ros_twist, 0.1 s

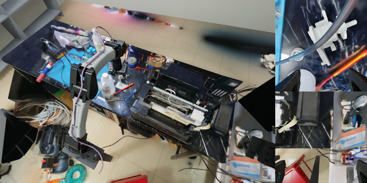R 274 -356 287, 43 0 -90, 1 -100 1, 90. L 469 340 76, 5 1 -100, 29 -96 0, 60. Camera 48 8 783, 45 21 -87, 43 -90 0

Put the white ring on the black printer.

right_twist: {linear: {x: 0.000, y: 0.000, z: 0.000}, angular: {x: 0.00, y: 0.00, z: 0.00}}
right_gripper: {position: 0.090}
left_twist: {linear: {x: -0.004, y: 0.036, z: -0.038}, angular: {x: -0.05, y: 0.20, z: -0.57}}
left_gripper: {position: 0.052}
